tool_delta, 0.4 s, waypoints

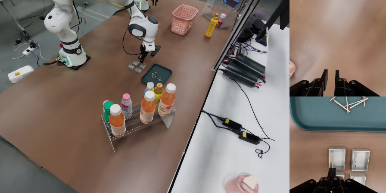R 31 832 951, -14 99 9, -49 1 -87, 1. L 117 592 1380, 0 100 -8, -99 -1 -13, 18. Camera 884, 5 81 59, 100 -6 0

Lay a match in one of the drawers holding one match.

R497505516500502505499 L500500500500500500499
